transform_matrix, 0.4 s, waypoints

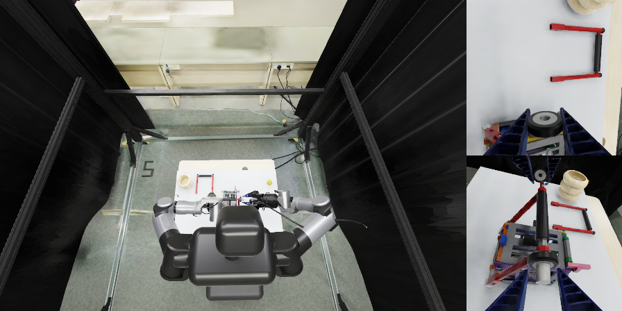R 293 -82 178, 13 87 -48, 96 0 28, 35. L 296 140 167, 35 26 -90, 93 1 36, 36. Camera 40 -1 1440, 42 -1 -91, -2 -100 1
right matrix: -0.240 0.961 0.135 0.293 0.499 0.004 0.866 -0.082 0.832 0.275 -0.481 0.178; gripper: 0.035
left matrix: -0.100 0.931 0.350 0.296 0.965 0.006 0.261 0.140 0.241 0.364 -0.900 0.167; gripper: 0.036

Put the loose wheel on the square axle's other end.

right matrix: -0.241 0.961 0.139 0.294 0.500 0.000 0.866 -0.082 0.832 0.278 -0.480 0.177; gripper: 0.030
left matrix: -0.100 0.931 0.351 0.296 0.965 0.006 0.261 0.140 0.241 0.365 -0.899 0.167; gripper: 0.000
